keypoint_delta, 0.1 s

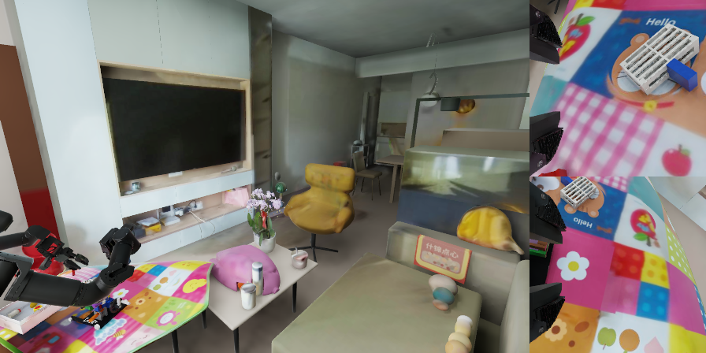R -788 783 1181, -21 86 48, 95 30 -12, 46. L -1155 935 1373, 50 81 31, -86 50 9, 55. Camera 1021, 0 24 97, 100 0 0

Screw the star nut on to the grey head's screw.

R500500500496498501504501499 L476503504491498512500506488
